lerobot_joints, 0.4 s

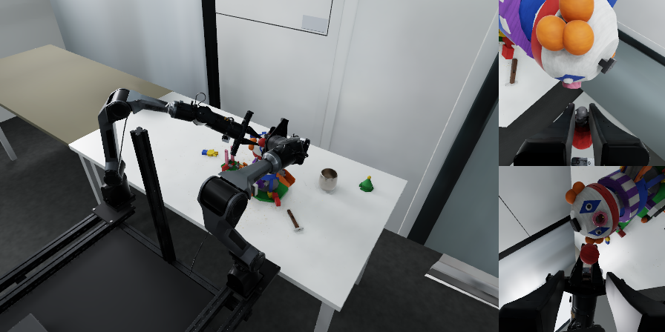R joints -6 68 -55 62 59 37, 300 -164 319, 54 69 -48, -64 -3 -77, 46. L joints -46 97 -75 -42 10 -77, 347 -95 267, 52 -71 -46, 68 2 73, 15. Camera -458 -636 948, 63 45 -63, 59 -81 1
{"right_j1.pos": -5.5, "right_j2.pos": 68.1, "right_j3.pos": -54.7, "right_j4.pos": 62.1, "right_j5.pos": 58.9, "right_j6.pos": 37.5, "right_grip.pos": 46, "left_j1.pos": -46.0, "left_j2.pos": 97.4, "left_j3.pos": -75.1, "left_j4.pos": -42.2, "left_j5.pos": 9.7, "left_j6.pos": -77.0, "left_grip.pos": 15}

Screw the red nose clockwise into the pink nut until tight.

{"right_j1.pos": -3.2, "right_j2.pos": 70.0, "right_j3.pos": -53.4, "right_j4.pos": 63.1, "right_j5.pos": 56.0, "right_j6.pos": 37.8, "right_grip.pos": 47, "left_j1.pos": -46.0, "left_j2.pos": 97.4, "left_j3.pos": -75.1, "left_j4.pos": -42.2, "left_j5.pos": 9.7, "left_j6.pos": -77.0, "left_grip.pos": 0}
